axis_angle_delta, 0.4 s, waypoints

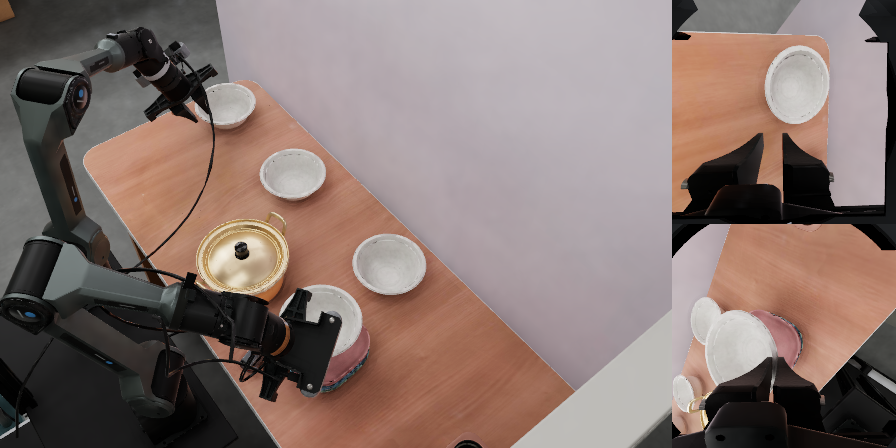R 205 -245 124, 41 4 -91, -77 -52 -37, 8. L 349 357 101, 38 -6 -92, 91 -14 38, 25. Camera -38 -667 1086, 36 49 -79, 81 -59 0

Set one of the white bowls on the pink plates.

right position: 0.0 0.0 0.0; gripper: 0.7
left position: 0.3 3.1 -1.2; rotation: -0.10 0.21 0.97 6.9; gripper: 2.5
